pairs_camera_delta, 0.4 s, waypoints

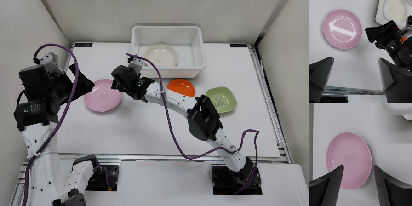R -159 -93 898, -34 -38 86, 89 17 42, 59. L -270 -55 683, 7 -44 89, 89 -38 -26, 87. Camera 877, 0 -46 -89

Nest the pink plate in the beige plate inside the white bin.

R: position x=-8 y=+29 z=+46 rotation rx=+0.7 ry=+0.5 rz=+2.9 grip=+1 | L: position x=+0 y=+0 z=+0
